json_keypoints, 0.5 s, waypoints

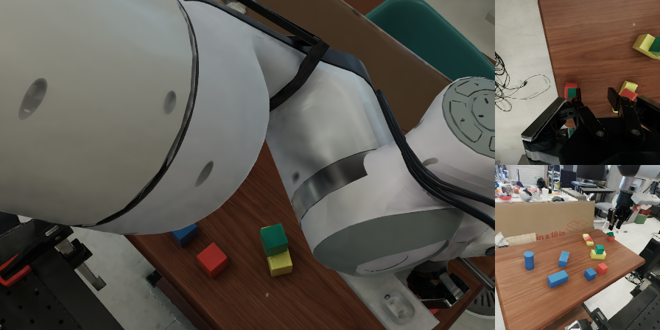R 610 -183 100, 2 -1 -100, 5 100 -1, 49. Camera 328 -243 792, 31 36 -88, 75 -66 0
{"arm": {"points": [607.3, -181.9, 219.8, 608.1, -217.2, 100.0, 611.5, -148.3, 99.6]}}

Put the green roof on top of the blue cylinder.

{"arm": {"points": [646.5, -219.9, 201.0, 644.5, -254.6, 81.1, 649.0, -185.7, 81.0]}}
